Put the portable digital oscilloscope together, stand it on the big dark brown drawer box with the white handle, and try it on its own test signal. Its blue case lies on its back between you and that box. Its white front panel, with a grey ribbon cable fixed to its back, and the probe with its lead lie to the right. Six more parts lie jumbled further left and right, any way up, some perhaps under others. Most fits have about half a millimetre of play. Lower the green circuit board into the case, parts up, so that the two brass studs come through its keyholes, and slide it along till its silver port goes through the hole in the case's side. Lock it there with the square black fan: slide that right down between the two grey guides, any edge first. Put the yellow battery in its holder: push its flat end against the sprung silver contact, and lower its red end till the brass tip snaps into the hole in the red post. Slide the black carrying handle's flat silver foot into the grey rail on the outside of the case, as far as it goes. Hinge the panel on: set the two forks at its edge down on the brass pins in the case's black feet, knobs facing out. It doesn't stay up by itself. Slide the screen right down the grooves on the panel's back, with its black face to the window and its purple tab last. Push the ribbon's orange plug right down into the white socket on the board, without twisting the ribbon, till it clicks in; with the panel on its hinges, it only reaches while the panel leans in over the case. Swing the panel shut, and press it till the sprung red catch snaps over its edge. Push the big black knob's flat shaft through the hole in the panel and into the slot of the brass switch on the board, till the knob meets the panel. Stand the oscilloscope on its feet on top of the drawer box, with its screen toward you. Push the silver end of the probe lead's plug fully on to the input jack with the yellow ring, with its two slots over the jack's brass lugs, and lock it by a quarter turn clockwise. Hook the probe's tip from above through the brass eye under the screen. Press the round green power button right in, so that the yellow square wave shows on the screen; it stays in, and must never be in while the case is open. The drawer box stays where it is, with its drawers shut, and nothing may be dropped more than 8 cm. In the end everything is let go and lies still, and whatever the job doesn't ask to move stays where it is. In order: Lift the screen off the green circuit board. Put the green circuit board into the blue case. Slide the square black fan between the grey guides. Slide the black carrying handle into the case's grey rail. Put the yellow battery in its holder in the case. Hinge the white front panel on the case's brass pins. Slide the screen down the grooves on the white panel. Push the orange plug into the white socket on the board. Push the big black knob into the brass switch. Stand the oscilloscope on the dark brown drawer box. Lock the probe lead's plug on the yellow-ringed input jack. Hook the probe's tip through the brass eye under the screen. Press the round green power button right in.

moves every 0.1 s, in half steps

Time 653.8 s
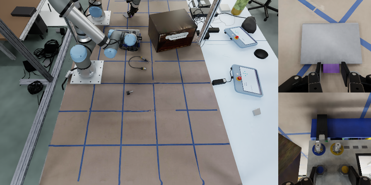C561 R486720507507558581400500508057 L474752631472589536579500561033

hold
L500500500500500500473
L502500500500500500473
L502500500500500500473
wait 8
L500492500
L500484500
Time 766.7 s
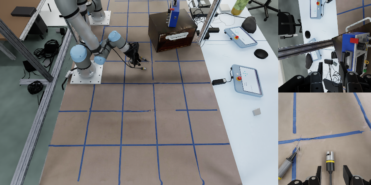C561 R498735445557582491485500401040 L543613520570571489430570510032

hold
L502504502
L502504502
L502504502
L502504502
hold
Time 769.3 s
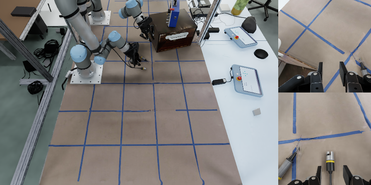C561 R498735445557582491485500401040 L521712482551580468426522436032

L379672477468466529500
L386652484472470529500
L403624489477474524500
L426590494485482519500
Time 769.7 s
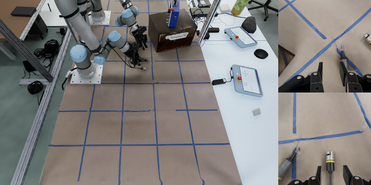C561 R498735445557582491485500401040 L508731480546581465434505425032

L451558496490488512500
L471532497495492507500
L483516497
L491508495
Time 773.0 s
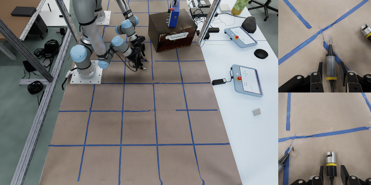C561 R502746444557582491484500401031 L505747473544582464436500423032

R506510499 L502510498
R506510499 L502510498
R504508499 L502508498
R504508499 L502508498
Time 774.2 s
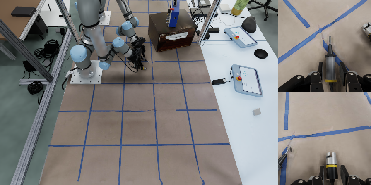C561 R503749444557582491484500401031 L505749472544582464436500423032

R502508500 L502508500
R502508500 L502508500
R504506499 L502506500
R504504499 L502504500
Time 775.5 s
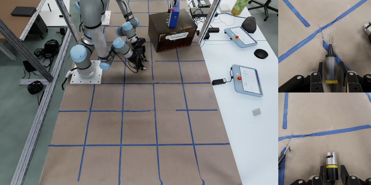C561 R503750444557582491484500401031 L506751472544582464436500423032

R500498500500500500469 L500500500500500500469
hold
R500486500500500500481 L500486500500500500484
R500474500500500500481 L500474500500498500485
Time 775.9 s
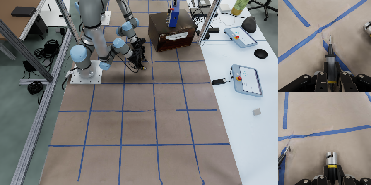C561 R503749444557582491484500401019 L506750472544582464436500423016

R500452500500500500481 L500448500500498500485
R500432502 L500424500
R504408512 L504398512500492498490
R505388519 L508376523499488496490
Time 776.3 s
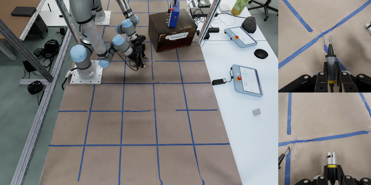C561 R504742445557582491484500401019 L506743472545582465438500422016

R510378537 L513368546499484494490
R512372553 L517366568499480494490
R517372566 L519368584499480494490
R518374576 L523370596497478494490
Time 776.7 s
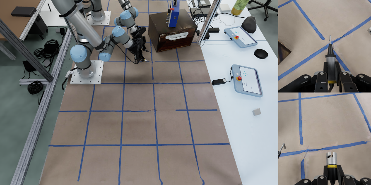C561 R505727450557582491484500401019 L508727479549581468444501417016

R519374580 L524372599497478494490
R519376584 L524372601497478494490
R521376584 L525374603499478494490
R522376586 L525374603499478494490
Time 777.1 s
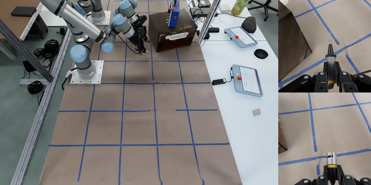C561 R508712460556582491484500401019 L511712491554579471451501413016

R522376586 L525374603499478494490
R522376586 L525374603499478494490
R522378586 L527374605497478494490
R524378587 L529376605497478494490
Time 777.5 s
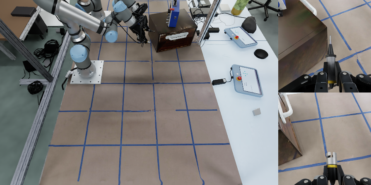C561 R511698470556582491484500401019 L515696503558578476459502409016

R531386590 L538386611497478494490
R537392593 L549398616497478492490
R537418581 L548424600497482494490
R535444567 L543448582499486494490
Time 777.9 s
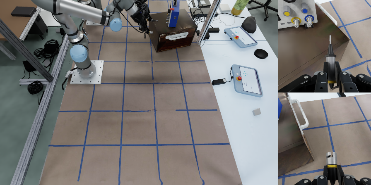C561 R514685481557582491484500401019 L520684516562576480468502405016

R531464554 L539468565499488496490
R529476544 L533482552499492496490
R529484540 L532488546500492498490
R528488536500498500490 L531492542500494498490
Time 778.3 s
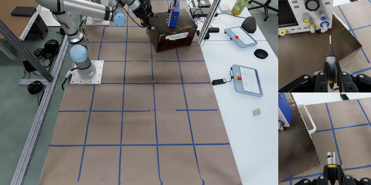C561 R518681486557582491484500401019 L524681523564575483472502404016

R523490531 L526492534500494498490
R525496530 L528496534500494498490
R527500530 L528498534498494498490
R529502532 L532500533497494496490
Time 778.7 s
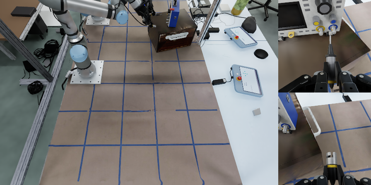C561 R521680490557582491485500401019 L528681527565574484474502403016

R532504533 L532502535497494496490
R532504533 L534504535500494498490
R534506533 L534506535500494498490
R529506530 L529506532
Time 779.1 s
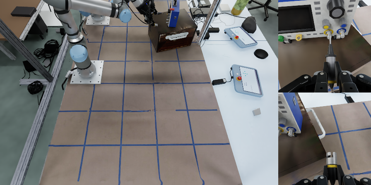C561 R525680494557582491485500401019 L532681531566574485477501403016

R529506530 L531506531500494498490
R529508530 L531504531500494498490
R531508531 L532504533499494496490
R533510531 L534506535499494496490
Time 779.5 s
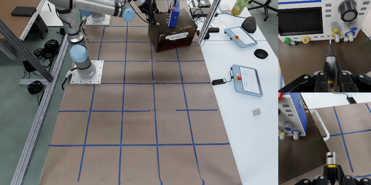C561 R528680498557582491485500401019 L536682535567573487479501402016

R533510531 L534506535497494496490
R531510531 L532506533
R529510528 L529508532
R522508523 L522506523500496500490
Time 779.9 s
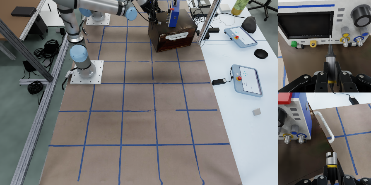C561 R532681501557582491485500401019 L540682539568572487481500402016

R520510521 L518510521
R517510520 L513512520
R515512520 L513512518
R515512518 L511512518500498498490
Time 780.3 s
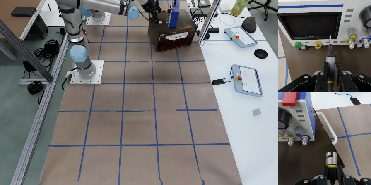C561 R534682504557582491485500401019 L542683541568572488483501402016

R513510518 L511514517
R513510516 L509514517
R513510516 L508514515
R510508515 L506514513
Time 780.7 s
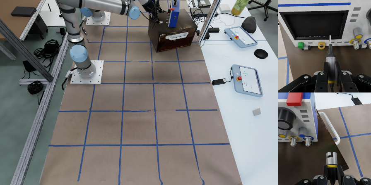C561 R535683505557582491485500401019 L543685543569571489483500401016

R510508513 L506512513
R510508513 L506512511
R508508511 L504510512
R508508511 L504510510
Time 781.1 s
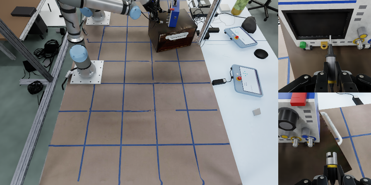C561 R536683507557582491485500401019 L544686545569571489483500401016

R507506509 L503508508500498500490
R507506507 L503508508
R507506507 L503508508
R507506507 L503506508
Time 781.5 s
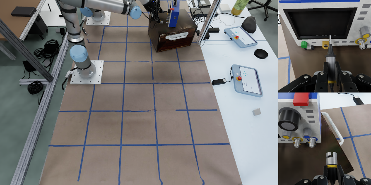C561 R536684508557582491485500401019 L544687545569571489484500401016

R505506507 L503506508
R505506507 L503506508
R505506507 L503506506
R505506507 L501508506
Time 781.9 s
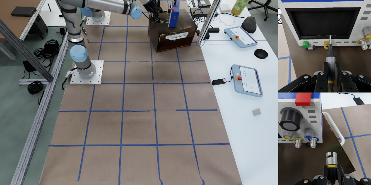C561 R537684509557582491485500401019 L545687546569571489484500401016

R507506507 L501508506
R507506507 L501508506
R507506507 L503506506
R505506505 L501506504
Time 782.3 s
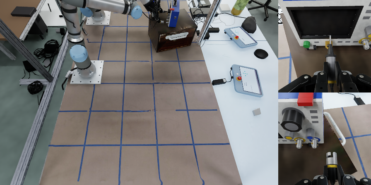C561 R537684509557582491485500401019 L545688547569571489484500401016

R505504503 L501504504
R502504502 L500504502
R502504502
R502504502
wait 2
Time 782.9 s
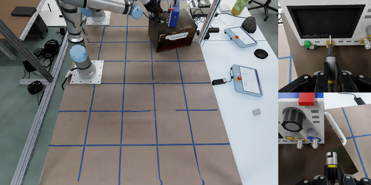C561 R538685510557582491485500401019 L545688547569571489484500401016

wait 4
L500500500
L500502500500498498490
L498504500
L498506500499498496490
L498508500
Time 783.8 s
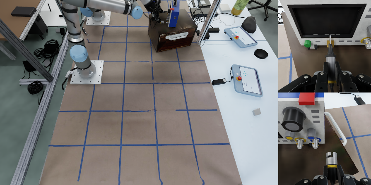C561 R538685510557582491485500401019 L545689547570571490485500401016

L498508498
L498508498499500496490
L498508498
L498508498
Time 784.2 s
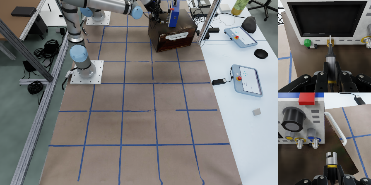C561 R538685510557582491485500401019 L545690547571570490485500401016

L498508498499500496490
L498508498
L498508498
L498508500499500496490
